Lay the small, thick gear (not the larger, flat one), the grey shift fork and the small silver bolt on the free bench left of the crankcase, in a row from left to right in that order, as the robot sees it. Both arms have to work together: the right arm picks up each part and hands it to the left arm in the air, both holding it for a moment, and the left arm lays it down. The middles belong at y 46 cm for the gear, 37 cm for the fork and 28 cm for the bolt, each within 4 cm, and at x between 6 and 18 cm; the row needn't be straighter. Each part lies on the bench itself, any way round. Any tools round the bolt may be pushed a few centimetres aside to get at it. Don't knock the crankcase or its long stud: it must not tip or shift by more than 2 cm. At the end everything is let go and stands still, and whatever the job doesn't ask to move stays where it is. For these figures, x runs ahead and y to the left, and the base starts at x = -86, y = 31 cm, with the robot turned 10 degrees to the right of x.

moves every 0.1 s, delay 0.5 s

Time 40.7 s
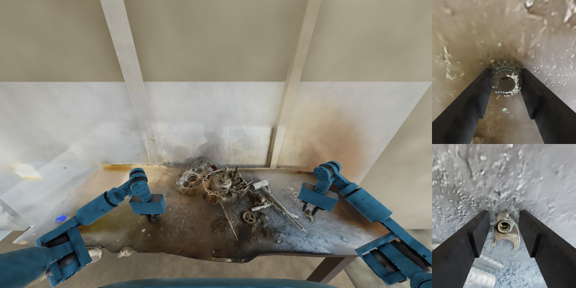C529 R626671365500600501585501447036e646620297 L422672356501600499600499500033e371623309 E500530

R500499500500501500494 L500499500500500500518
R500499500500500500489 L500500500500500500510
R500500500500500500489
R500500500500500500489
R500499500500500500489
R500499500500500500489
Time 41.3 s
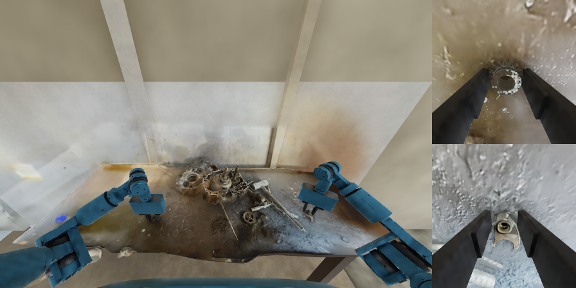C529 R626671365500600501585501447031e646620297 L422672356501600499600499500050e371623309 E500530

R500499500500500500494
R500500500500500500494
R500494500500500500494 L500495500
R500487499500500500504 L500490500
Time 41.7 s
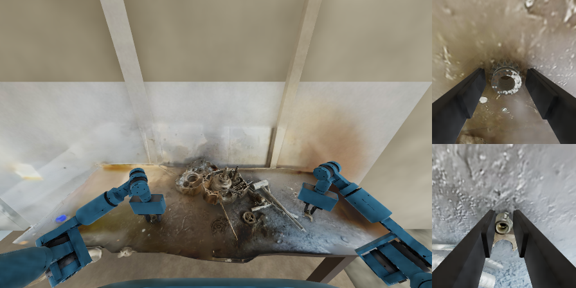C529 R626671365500600501585501447021e646620297 L422672356501600499600499500050e371623309 E500530

R500488500 L499490500
R500488501 L500490501
R500486501 L500489501
R500485501 L500489500
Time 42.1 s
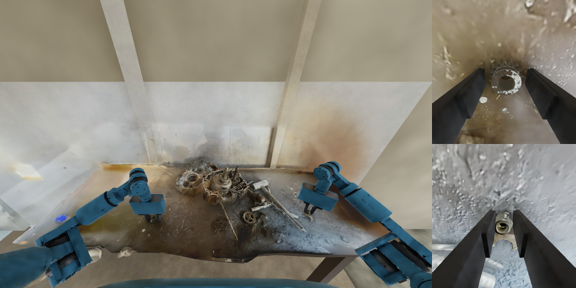C529 R626671365500600501585500447021e646619298 L422672356501600499600499499050e371623309 E500530

R500486500 L500489500
R500491500 L500492501
R500491501 L500493501500500500494
R500487500 L500490500500500500494
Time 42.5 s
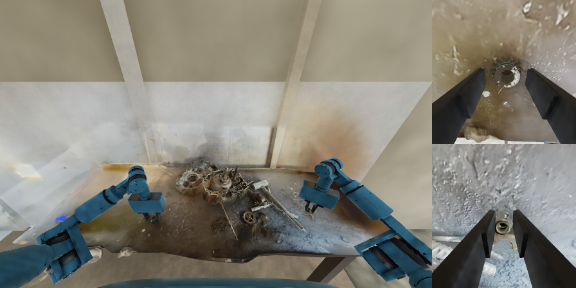C529 R626665365500600501585500447021e646618299 L422668356501600499600499499050e371622310 E500530

R500487500 L500490500500500500489
R500494501e495500503 L500495500500500500489
R500498501e495502502 L501498501500500499492
hold
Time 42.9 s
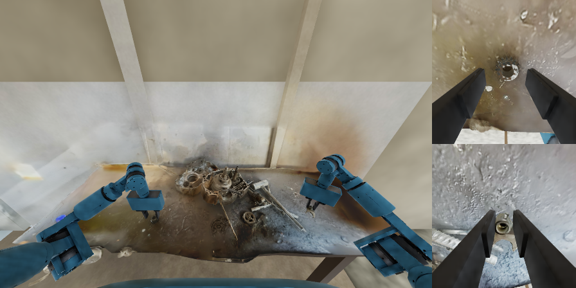C529 R626661365500600501585500447021e646616300 L421664356500600499600500499046e371620311 E500530

hold
hold
hold
L514498498500498495500e504503499
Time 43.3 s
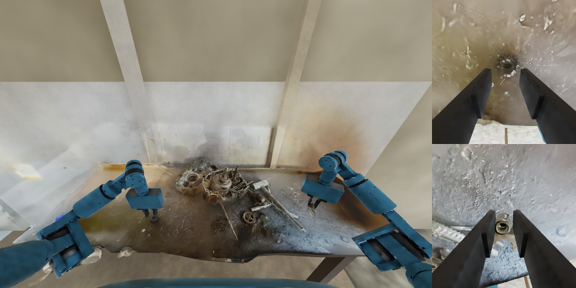C529 R626657365500600501585501447021e646615302 L421662356501600498600499499032e371619312 E500530

L550492495498493482500e514512496
L591477490495487465500e528522492
L616452485490482452500e538529487
L621421483483479444500e547532482
L602396486478480442500e551531479
L571383491475482444500e551528476
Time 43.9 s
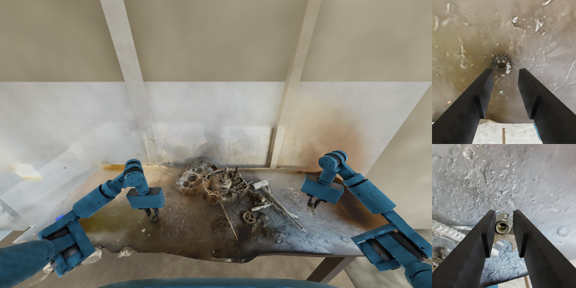C529 R626657365500600501585501447021e646615302 L431660355514599498599487505031e375622311 E500530

L537388496474486450500e547522476
L510412500479491462500e537515480
L499447501487495477500e523508487
L499482501496499492500e508502495
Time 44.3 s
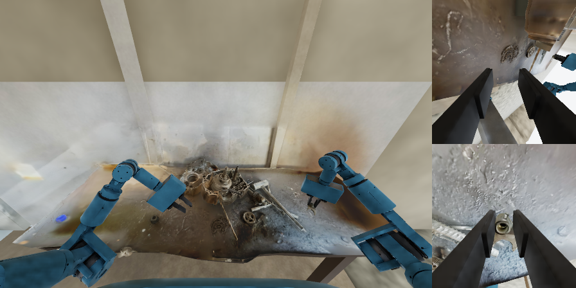C529 R626657365500600501585501447021e646615302 L481627349583556494553427542031e391633304 E500530

L500497500
hold
hold
hold
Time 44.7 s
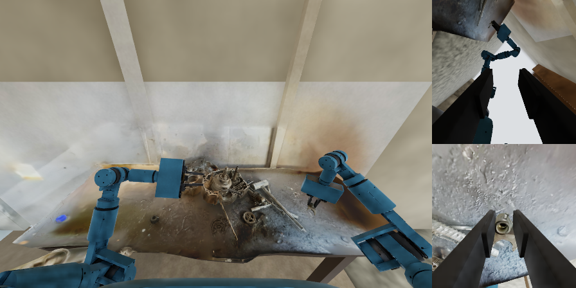C529 R626657365500600501585501447021e646615302 L489589349600500499500429570031e406641297 E500530

R489501503501500502500e496501501
R457503509504499509500e487507503
R415502514507499519500e476514504
R379494513507499529500e465520504
R353479505506499537500e456524503
R339459493503500543500e449526500
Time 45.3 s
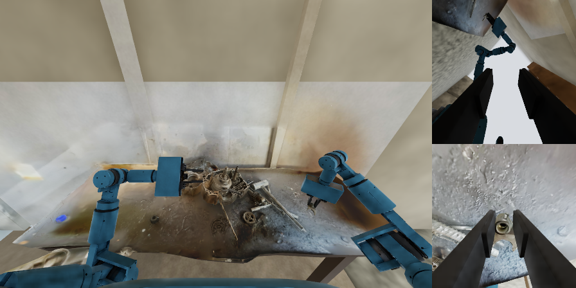C529 R624657366499600502585502447021e643617302 L489589348600499499500430571031e408642296 E500530

R341437478498500547500e444526496
R358417466493500548500e444524492
R381404459488499546500e444521489
R412402459486499541500e449516488
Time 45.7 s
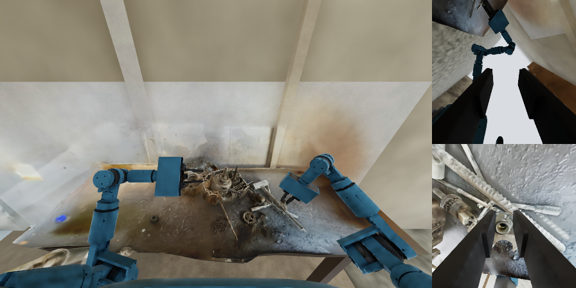C529 R575654371458590512575542449021e630624303 L489589348600499499500430571031e408642296 E500530

R441411464486498535500e458513487
R464430473488497527500e467508489
R484459485493498515500e481504493
R495485494498499505500e493501497
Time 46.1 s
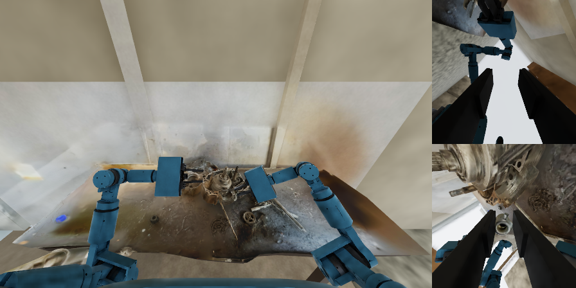C529 R513619359409541507529576442021e609634300 L489589348600499499500430571031e408642296 E500530

R499497498
hold
hold
hold
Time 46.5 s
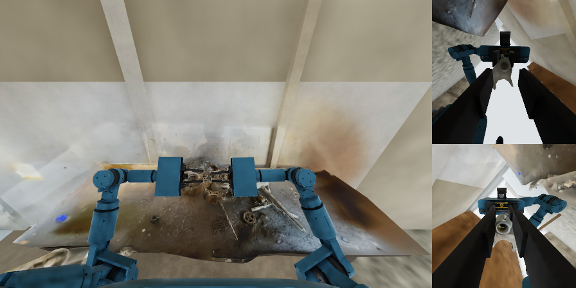C529 R495589348400501501500571430021e594638297 L489589348600499499500430571031e408642296 E500530

L503499500
L505499500
L505498500
L505498500e488499502
L504498500e485499502
L503501499
L503500500
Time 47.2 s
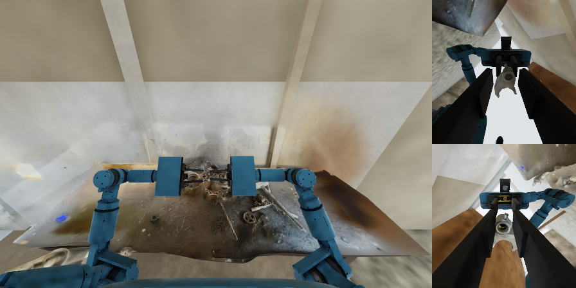C529 R495588348400501501500571430021e593638296 L490589348600499499500429571031e407642296 E500530

L503499500
L503499500e491499501
L502499500e489498502
L502500499
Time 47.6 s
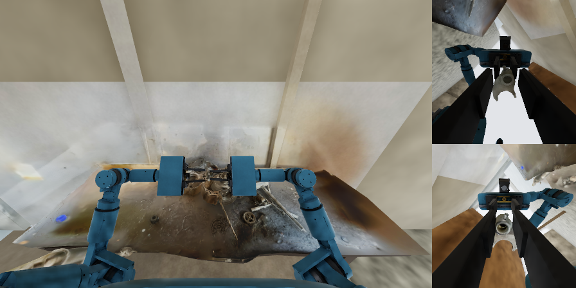C529 R495588348400501501500571430021e593638296 L492588348600499499500429571031e405641296 E500530

L502499500
L502499500
L503499500
L503499500e492498502
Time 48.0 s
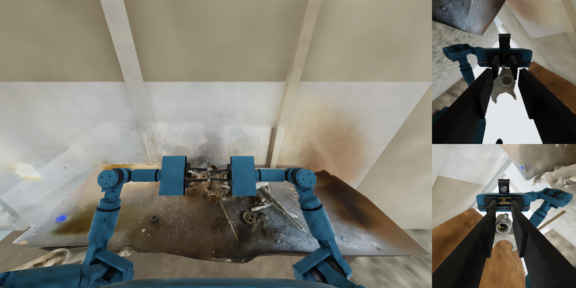C529 R495588348400501501500571430021e593638296 L493588349600498499499429571031e404641297 E500530

L502499500e491498502
L502500500
L502499500
L502499500
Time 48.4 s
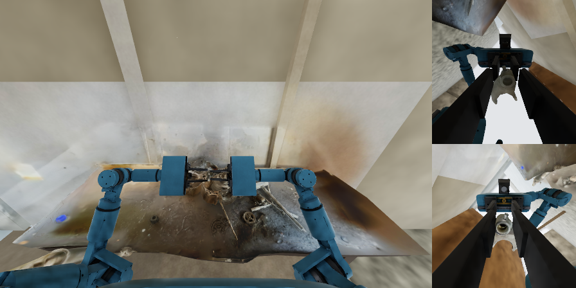C529 R495588348400501501500571430021e593638296 L494588348600499499500429571031e403641297 E500530

L502499500
L501499500500500500494
L500499500500500500494e495499500
L500499500500500500489e494499500
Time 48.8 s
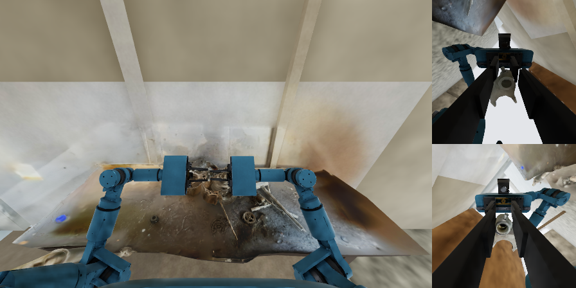C529 R495588348400501501500571430021e593638296 L495587348600499499500429571031e402640298 E500530

L500500500500500500489
L500500500500500500489
L500499500500500500494
L500499500500500500494
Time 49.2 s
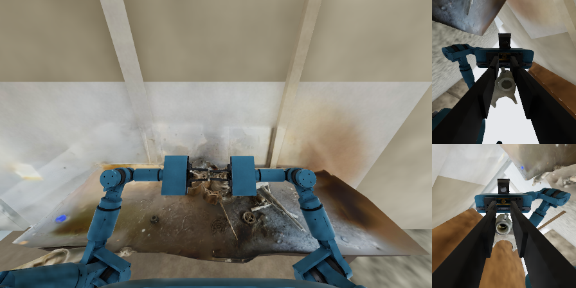C529 R495588348400500502499571430021e593638296 L495587349600498499499429571025e402640298 E500530

L500500500500500500494
L500499500500500500504
hold
hold
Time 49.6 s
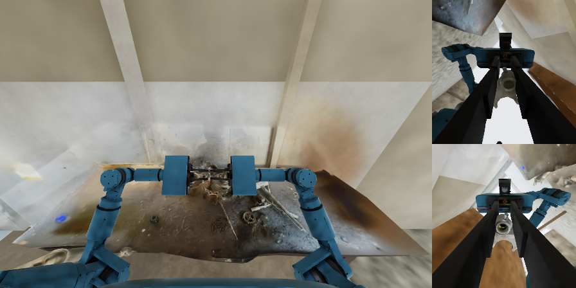C529 R495588348400500502499571430021e593638296 L496587348600499499500429571021e401640298 E500530

R500500500500500500519
R500500500500500500519
R500500500500500500510
hold
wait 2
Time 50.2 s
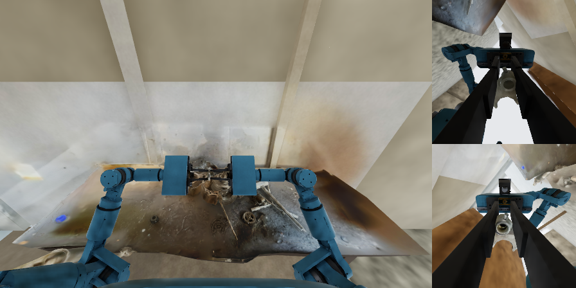C529 R495588348400500502499571430028e593639296 L496587348600499499500429571021e401640298 E500530

R503499500
R505499500
R505499500
R505499500e514498502
R505500501e516498503
R504501501
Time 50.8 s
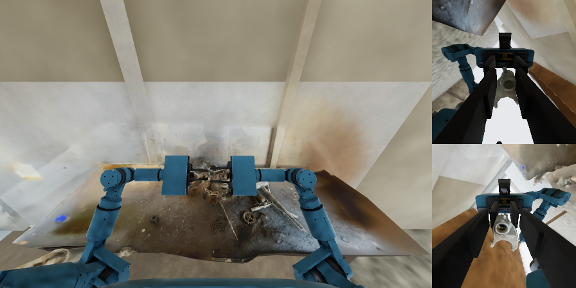C529 R495588348400500501499571430039e594639296 L496587348600499499500429571021e401640298 E500530

R506496500
R509491500
R508492500
R504496500
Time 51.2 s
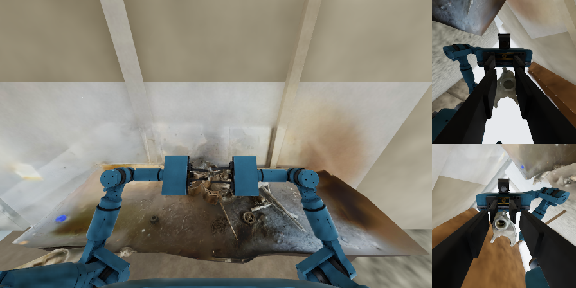C529 R498588348400500501499571429039e597638297 L496587348600499499500429571021e401640298 E500530

Re506498501
Re505498501
hold
hold
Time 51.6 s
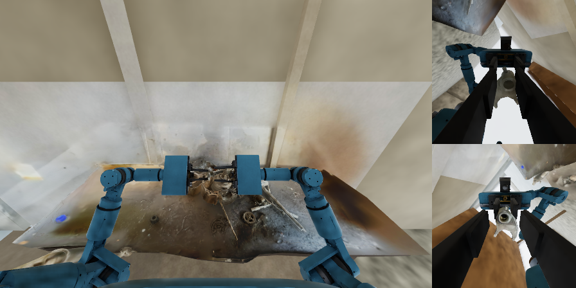C529 R500586348400500501499571430039e599638297 L496587348600499499500429571021e401640298 E500530

hold
L503511500502501505500e499498502
L508543502507503517500e495492510
L506581504514507532500e489484519
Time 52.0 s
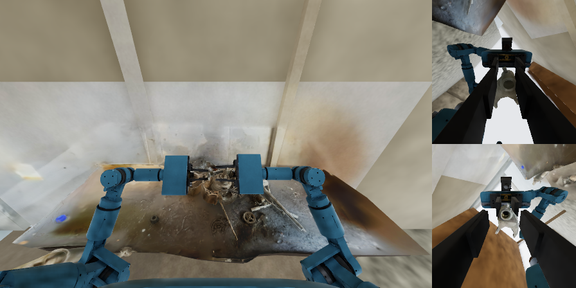C529 R501586348400500501499571430039e601637298 L496587348600499499500429571021e401640299 E500530

L490611508519512546500e486476527
L460622515520515554500e484470530
L426611522519516557500e484468529
L401590527515516558500e485467527
L394556528511514552500e487468523
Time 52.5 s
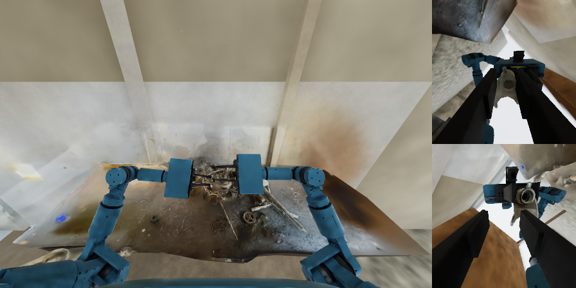C529 R501586348400500501499571430039e601637298 L498607349597525495523424561022e399636303 E500530

L409526524507510540500e490475517
L445509514503506524500e494485509
L480502505501502509500e498494503
L497499501
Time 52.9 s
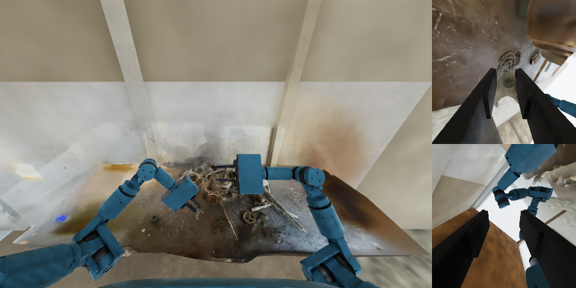C529 R501586348400500501499571430039e601637298 L469656357541591494588462528022e393625314 E500530

hold
hold
hold
hold
